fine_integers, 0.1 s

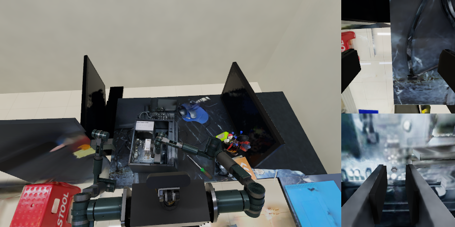R 375 65 42, 1 3 -100, 99 -12 0, 18. L 433 425 136, 3 -1 -100, 1 -100 1, 80. Camera -122 2 1393, 56 -3 -83, -6 -100 0
37482,6536,4184,-23382,-20677,-425,1823,43287,42525,13564,31333,122,541,8000

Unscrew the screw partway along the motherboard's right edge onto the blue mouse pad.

37484,6522,3969,-23305,-20732,-423,1691,43289,42523,13577,31332,121,549,8000
